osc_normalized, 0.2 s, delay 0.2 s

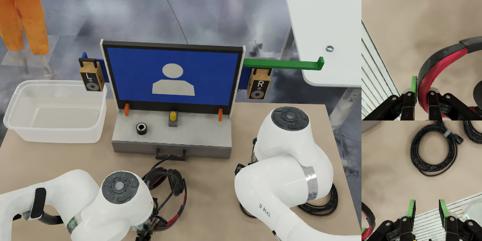R 382 -246 171, 0 1 -100, -42 -91 -1, 39. L 305 38 81, 7 -9 -99, 98 -19 9, 12. Camera 24 -54 1009, 58 2 -82, 3 -100 0

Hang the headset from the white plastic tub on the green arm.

[0.000, 0.000, 0.000, 0.000, 0.000, 0.000, 0.07, 0.001, 0.002, -0.076, -0.003, 0.002, -0.004, 1.00]
